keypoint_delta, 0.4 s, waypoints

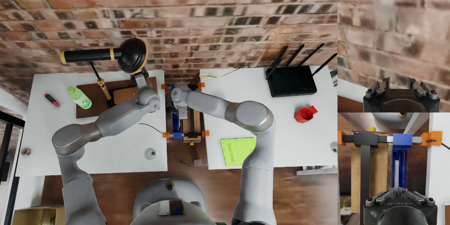R 58 1151 361, -2 100 1, -100 -2 -4, 6. L -177 983 583, -30 44 85, 93 -6 36, 41. Camera 1148, 0 95 31, 100 0 0

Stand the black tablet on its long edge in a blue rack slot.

R505529499495500498507501499 L499499500506502501497502499
